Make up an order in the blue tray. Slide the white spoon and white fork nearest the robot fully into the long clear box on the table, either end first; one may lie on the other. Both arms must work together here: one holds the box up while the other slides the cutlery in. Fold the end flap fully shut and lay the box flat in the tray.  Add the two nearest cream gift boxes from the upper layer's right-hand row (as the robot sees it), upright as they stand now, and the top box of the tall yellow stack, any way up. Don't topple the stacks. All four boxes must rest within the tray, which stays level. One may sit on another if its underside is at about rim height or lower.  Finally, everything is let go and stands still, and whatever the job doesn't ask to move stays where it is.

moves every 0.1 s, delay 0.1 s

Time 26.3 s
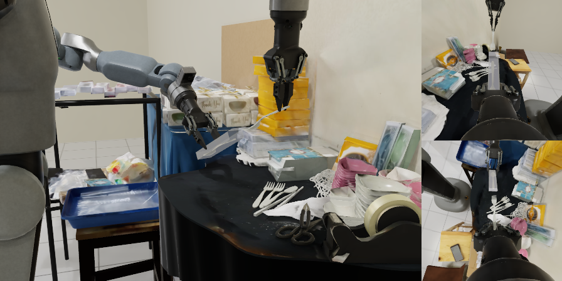C515 R539537451500599511583493556012e485441372 L504573506542557430414500448046e385512578

R503499499
hold
hold
R497504507
R493508513
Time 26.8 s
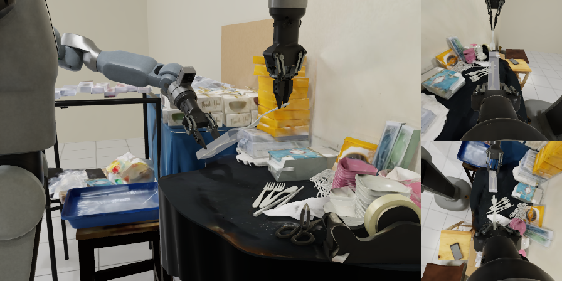C515 R539537451501599511583493555012e485440374 L504573506542557430414500448046e385512578

R487513520
R485514522
R483515525
R482515527
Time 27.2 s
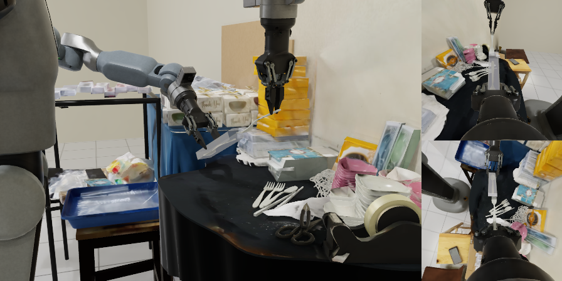C515 R535541459501599511583493555012e487441378 L504573506542557430414500448046e385512578

R480517528
R480517528
R487510517
R489509514
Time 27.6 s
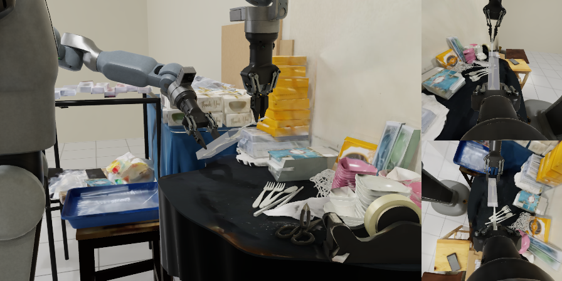C515 R529548469501599511583493555012e489443385 L504573506542557430414500448046e385512578

R490510517
R487512518
R492507511
R493505508
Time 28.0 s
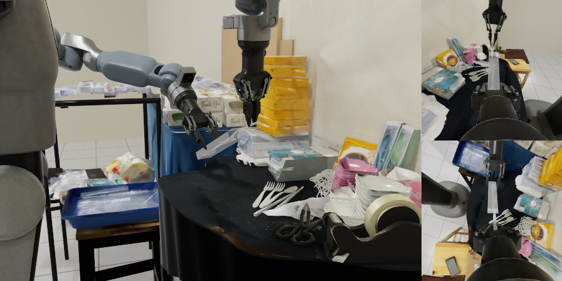C515 R525552475501599511583493555012e490444390 L504573506542557430414500448046e385512578

R493505510e498495509
R492506510e498494511
R495504506
R496503505
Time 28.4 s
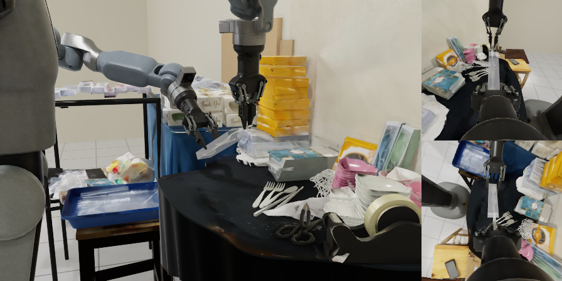C515 R523553478501599511583493555012e490443393 L504573506542557430414500448046e385512578

R496504506
R495504506e497494508
R496503506e496492509
R498502504
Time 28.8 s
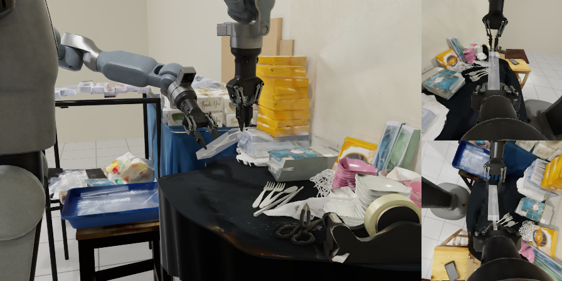C515 R522555480500599511583493555012e490443395 L504573506542557430414500448046e385512578

R499501503
hold
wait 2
R499500501501500500514
R499500500501500500514
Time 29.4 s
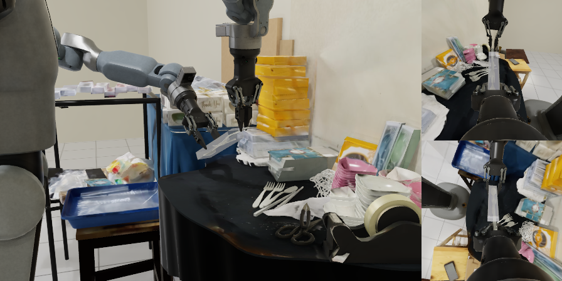C515 R522555481501599512583493555013e490442396 L504573506542557430414500448046e385512578

R499500500500500500512
hold
hold
hold
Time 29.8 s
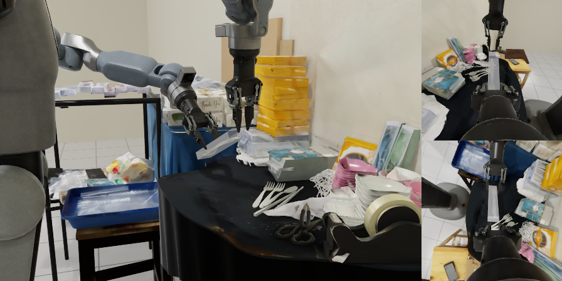C515 R521555481501599512583493556025e490442396 L504573506542557430414500448046e385512578

hold
R499496496
R498493491
R501481488498500499500 L505497492497500498490
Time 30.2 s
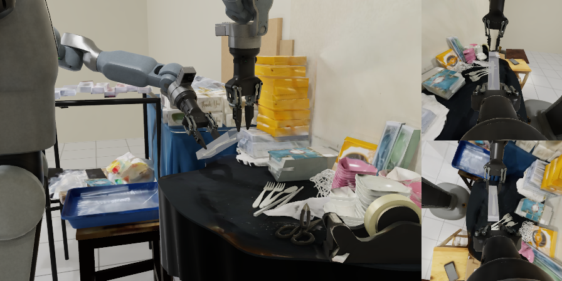C515 R521554480501599512583493555025e489441395 L504573506542557430414500448046e385512578

R504472486496500498500 L510494485495500496490
R507474491497500497500 L509496485495500497490
R507474492496500496500e485477507 L512492482493500496490
R507470489493500495500e482474511 L517488476491500495490
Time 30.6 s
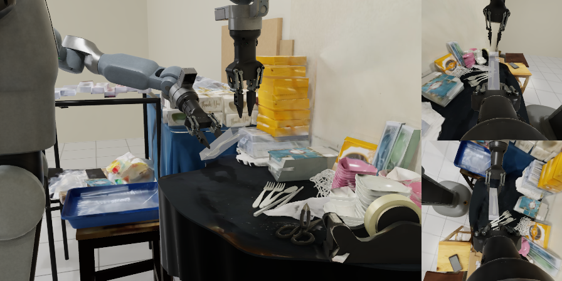C515 R522544474503600507583494555025e484434394 L508570500545549425414501449046e388515576

R507469492494500495500 L515490477492500495490
R507475493494500495500 L515488478491499495490
R507477491492500495500 L517485476489499494490e509522488
R506480495494500496500 L513488479492500495490e508520489
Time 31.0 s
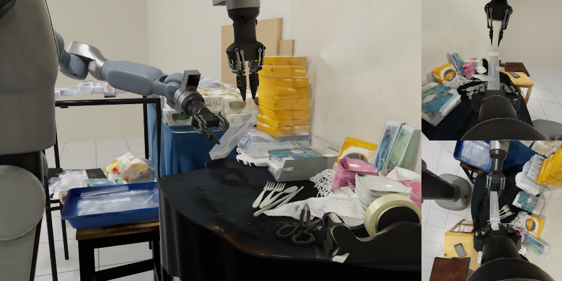C515 R524532471510599497582494557025e479426398 L515563489549534419414501449046e392521573

R508482493494500495500 L513488480491500495490
R510481489491500494500 L518482477488500493490
R511479488490500494500 L518480473486500492490
R512479487491500494500 L517480476487499492490
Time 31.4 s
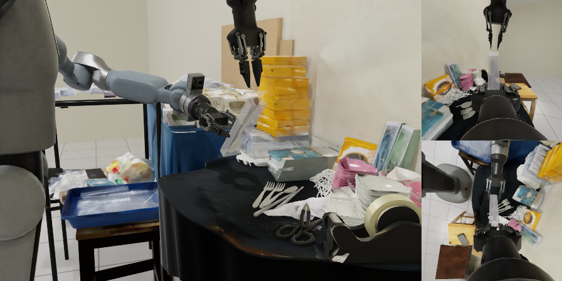C515 R526526468515598487582495557025e475422403 L520557480550518415414501449046e395527568

R509487492495500496500 L511490488493499496490
R504495498e494495505 L504498497e501508494
R502500498e496497503 L502500503e498505497
hold
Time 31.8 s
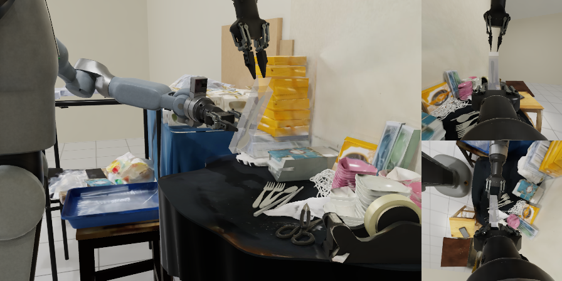C515 R529522465519596481582495557025e471419406 L523553476552508415414501448046e398532565

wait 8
R501501499
R502502497
R503504495
R502503496
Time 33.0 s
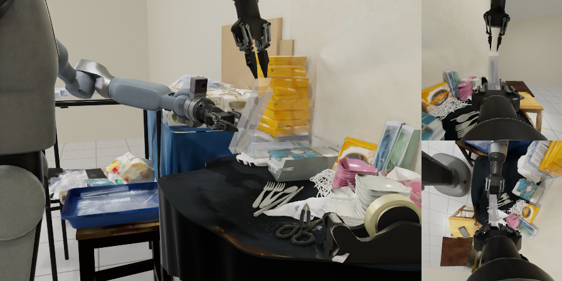C515 R530522464520596481582494558025e471419406 L523553476551508415414501448046e398533564

R501504496
R502504496
R503505495
R501504497
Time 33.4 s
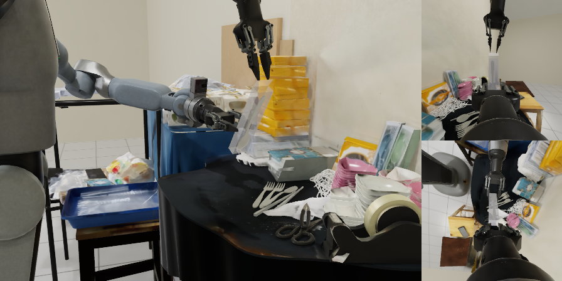C515 R531523463520596481582494558025e472419405 L523553476551508415414501448046e398533564

R501504497
R501505496
R502506495
R501507497
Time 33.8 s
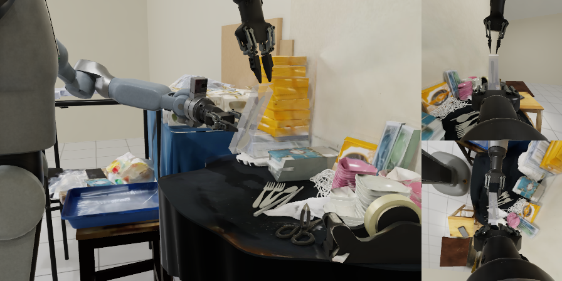C515 R532524462520596481582494558025e472420405 L523553476551508415414501448046e398533564

R500508498
R500508498
R499507499
R498507500
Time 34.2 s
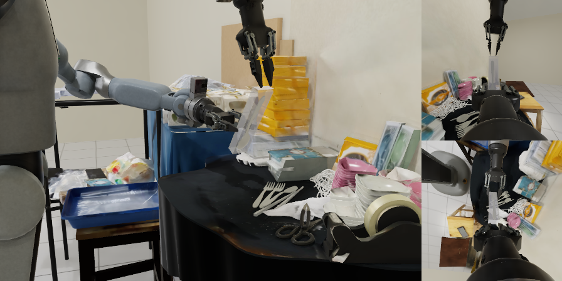C515 R532526462520596481581494558025e473421405 L523553476551508415414501448046e398533564

R498505500
R498504501
R498504502
R497505503
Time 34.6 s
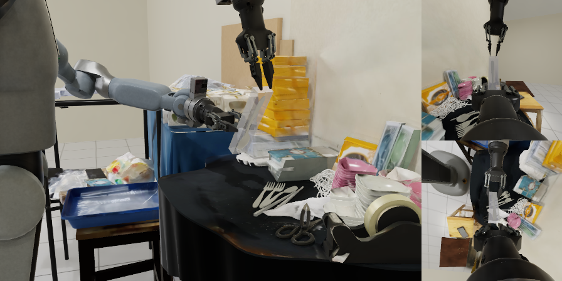C515 R532528462520596481582494558025e474421405 L523554476552508415414501448046e398533564

R500500500
R500500500
hold
hold
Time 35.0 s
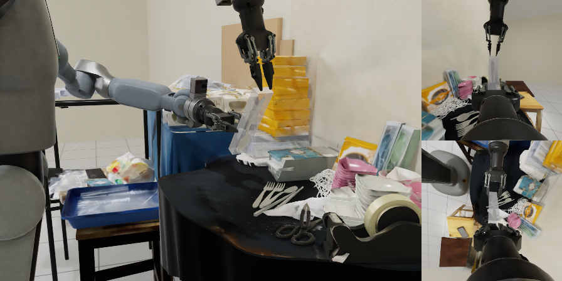C515 R532528462520596481581494558025e473421405 L523554476552508415414501448046e397532565

hold
R502489496 L490503510502497503490
R505478492501501500500 L480507520505495505490
R508477495505503499500 L474512526507494507490
R507484500508504500500 L474511523506494507490
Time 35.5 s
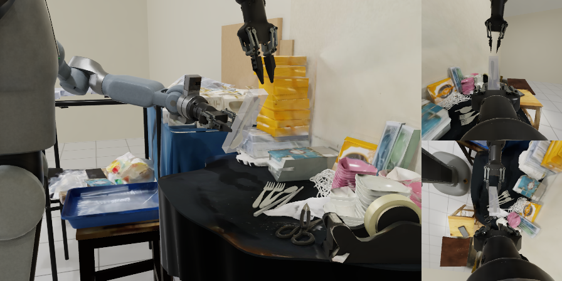C515 R533523461519596482582494557025e473420403 L519555482555515418417499444046e391529568

R504491504509504502500 L473510522506494507490
R503493506510505502500 L473511522506494507490e465487510
R503495507510505501500 L474511523506494507490e466487508
R502497507509504501500 L474512523507494507490
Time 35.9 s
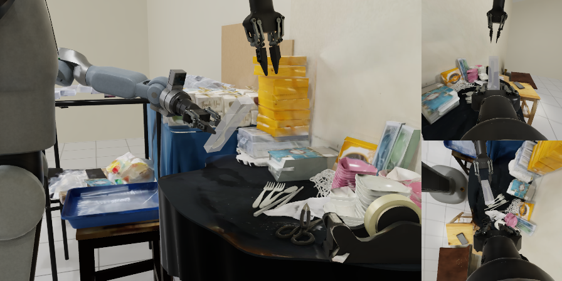C515 R535519462517598496586487549025e473420395 L507560493561529426424496436046e376522574

R499499507509504502500e499500489 L474511524507494507490
R500501507509504502500e499500490 L474510523506494507490
R502500505508504502500 L474512524506493507490
R500500505509504502500 L474512524507493507490
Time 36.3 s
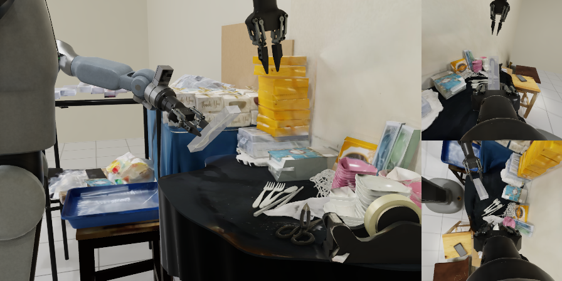C515 R536519465515599506589484543025e474421390 L499563502564540434430496429046e365514577

R500500507509504502500 L473512523507494507490
R499501507509504502500e499501490 L473511523506494507490
R500501508509504502500e498500491 L473512524506494507490
R501501505508504502500 L474512525507494507490e478477499
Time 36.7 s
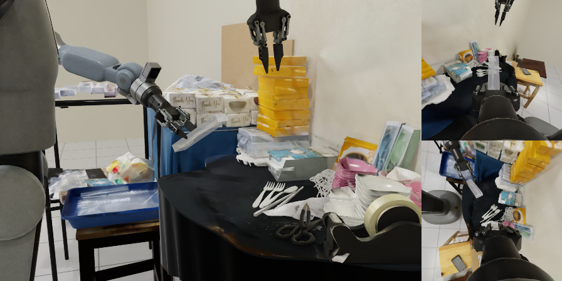C515 R536519469513597520592481534025e474423383 L487567513565553446438496422046e354502578

R501501506509504502500 L474513524506493507490
R499501507509504502500 L473513523505493507490
R499501506509504502500e499502489 L471515522505493508490
R499501507509504502500e498501491 L471516522505492508490
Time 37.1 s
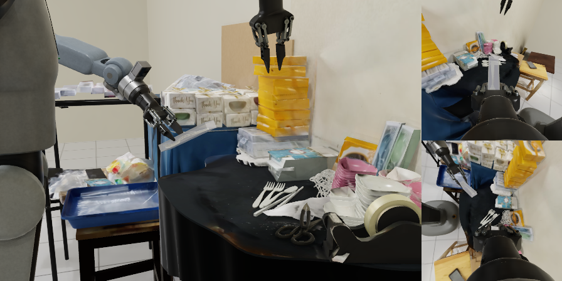C515 R537519471512594531594479527025e475425378 L478571522565561455446497416046e347492578

R500501505508504502500 L470517520505491508490
R500501506508504502500 L469518519504491508490
R499501507509504502500 L469519517503491508490
R499501507509504502500 L469519517503490507490
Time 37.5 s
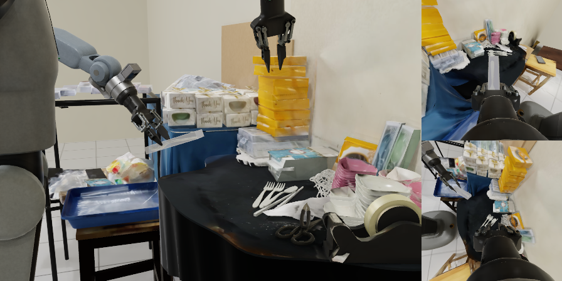C515 R538518474512589544596479516025e475428373 L466578532563571469459497409046e342480576

R499501507509504502500e500505490 L469519515503490507490
R498501508509504502500e499504491 L468520514502490507490
R499501506508504502500 L469520513501489507490
R499501506509504502500 L468521514501488507490
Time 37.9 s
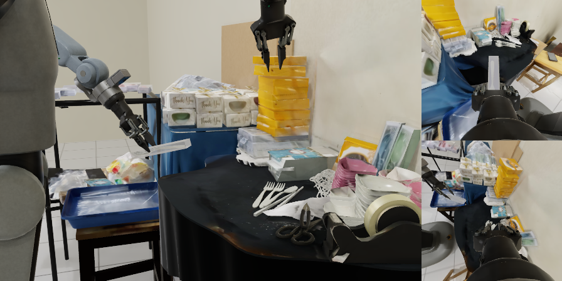C515 R538518477513584553597479508025e475430368 L456584537561576480472497404046e340473575

R499502507509504502500 L469521512501488506490
R498502507509503503500 L468522512501488507490
R498501508509503503500 L467522511501489507490
R500501507509504502500 L468521513501489507490e505490500
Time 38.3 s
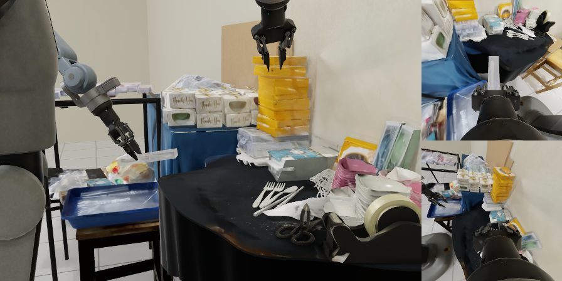C515 R539518480515575564598482499025e477435363 L443593543557582492492497400046e340468574

R499501508509504502500 L468521513501488507490e506493501
R498501508509504502500 L468520513502488506490
R498501507509504502500 L469522511501489506490
R498501507509503502500 L470525511500490507490
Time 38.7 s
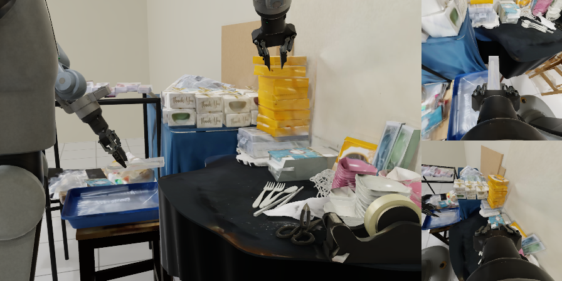C515 R540518483518566573598484490025e478440358 L431600547550586503510498400046e341468574

R498501507509503502500 L474528512501491506490
R499501508509504503500 L476530513501491505490
R498501508509504503500 L479533511501493504490
R498501507508504502500 L482535512501494504490
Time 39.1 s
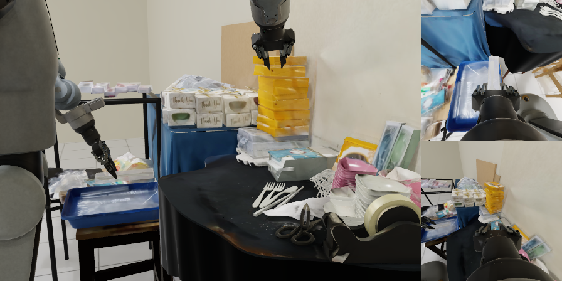C515 R541518486520558579598489483025e478445355 L424610551545589508521498402046e342473576

R498501507508504502500 L487537510501496503490
R498500508509504502500e504519491 L490538510501497502490
R499501507509503502500e504519492 L493535509
R498502506507502502500 L494530509
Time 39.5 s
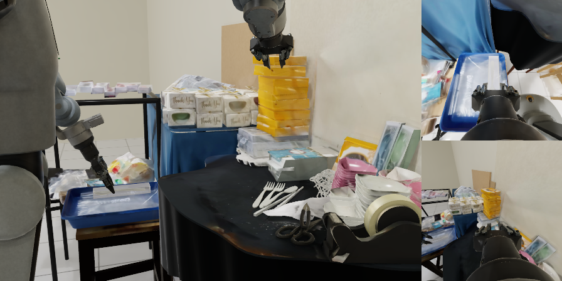C515 R541518489524546585597494476025e480451352 L421626553542590510526499403046e344485577

R498501505505502502500 L496524507
R498500503503501501500 L495515505
R499500502503501501500 L495512504
R499499502503501500500 L496513504
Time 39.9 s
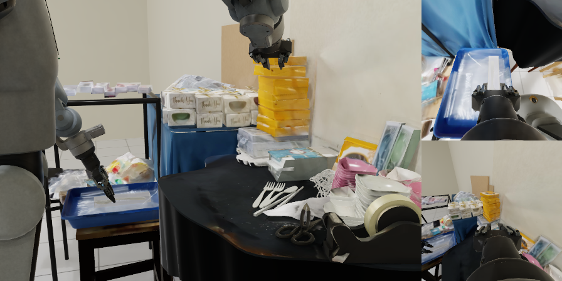C515 R541518490526542587596497473025e480454351 L421632554542590511526500404046e344492577

R498501502503501501500 L496514503
R498500503 L496511504
R499500502502501501500 L495509503
R499499502 L495509502
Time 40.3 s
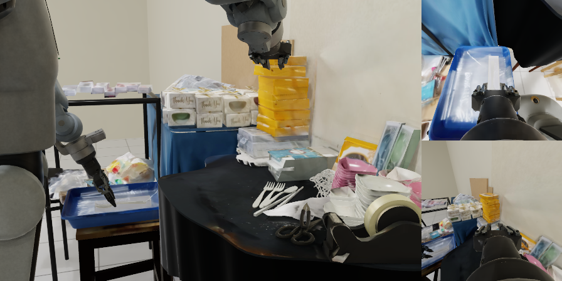C515 R541518491527539588596498472025e481455351 L421635555542590511526499404046e345495577

R498501502501501500500 L496509502
R499500502502501500500 L496508502
R498500502 L496508503
L496506502
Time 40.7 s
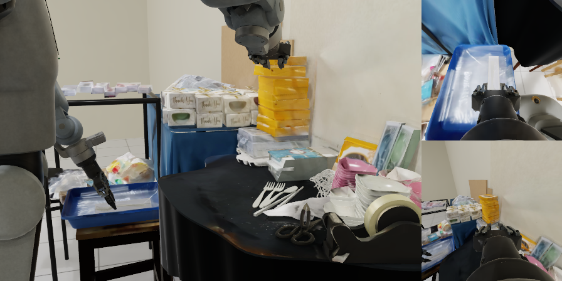C515 R541518492528537588595499470025e481456351 L421638555542590511526499404046e345497576

L495503502
L496502502
L496502502
L496502502
L496502502
L496502501
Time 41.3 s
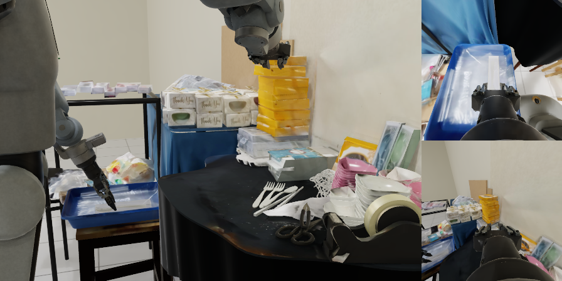C515 R541518492528537589595499470025e481456351 L421639555542590511526500404046e345498576

L497501501
hold
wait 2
L500502500
L500505500
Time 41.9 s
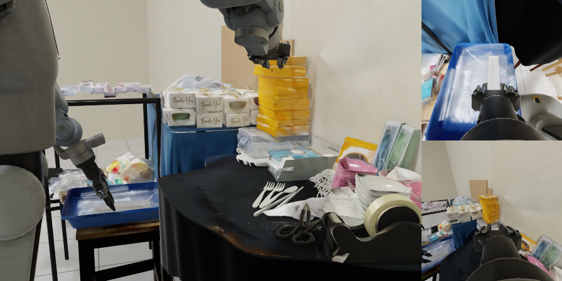C515 R541518492528537589595499470025e481456351 L420639556541590511526500403046e345498576

L500506499
L500506499
L501506499
L501506499
